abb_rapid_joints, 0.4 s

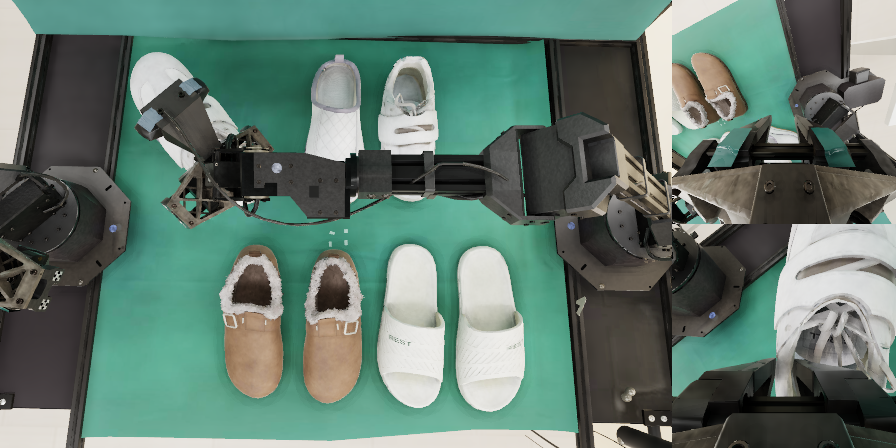R joints 0 46 -46 -17 59 47, 48 201 158, 26 52 -81, 76 -63 -16, 13. L joints -46 -43 36 0 97 62, -100 364 248, 1 -1 -100, 32 95 0, 37. Camera -149 10 767, 21 0 -98, 1 -100 0
T_ROB_R: MoveAbsJ [0.4,46.2,-46.2,-17.2,58.9,47.3], vmax, fine, tool0;
T_ROB_R: g_MoveTo 13.4;
T_ROB_L: MoveAbsJ [-45.7,-43.0,36.2,0.4,96.7,62.1], vmax, fine, tool0;
T_ROB_L: g_MoveTo 37.2;

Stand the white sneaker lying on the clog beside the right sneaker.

T_ROB_R: MoveAbsJ [0.4,45.8,-46.7,-17.4,58.8,46.9], vmax, fine, tool0;
T_ROB_R: g_MoveTo 0.0;
T_ROB_L: g_MoveTo 37.8;
